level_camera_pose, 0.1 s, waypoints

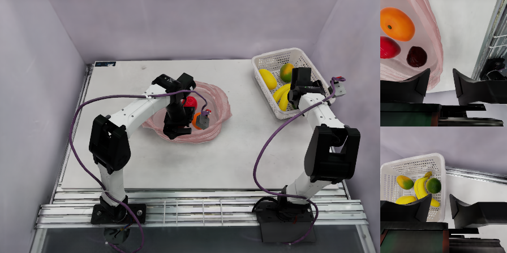R 449 803 570, 73 59 35, 24 26 -93, 51. L -86 819 467, 17 98 -9, -15 -6 -99, 63. Camera 958, -3 86 51, 100 3 0
R612701393573559535524526407051 L479705367517598491485494401063

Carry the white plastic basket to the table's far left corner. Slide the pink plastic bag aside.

R614709394573559536524527407050 L481713366519598495485498401062
